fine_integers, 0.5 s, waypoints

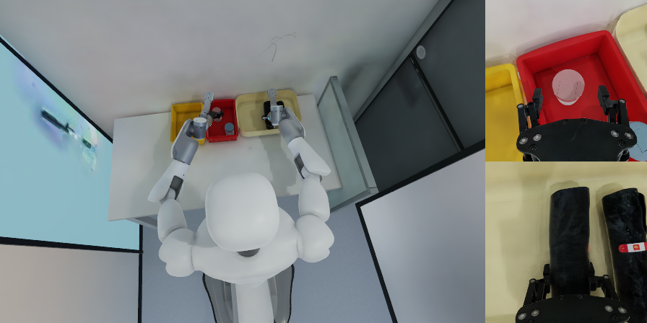R 699 -202 45, 51 0 -86, -1 -100 -1, 44. L 717 98 130, 75 -23 -62, -30 -96 0, 69. Camera -38 6 1242, 37 -3 -93, -10 -99 -1
69893,-20248,4521,-30242,117,-8289,4431,71709,9833,12969,26843,-4084,13055,6916

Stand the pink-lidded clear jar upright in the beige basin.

69945,-20249,4574,-30349,-52,-8297,5976,73421,9422,10161,26835,-3966,13093,7000
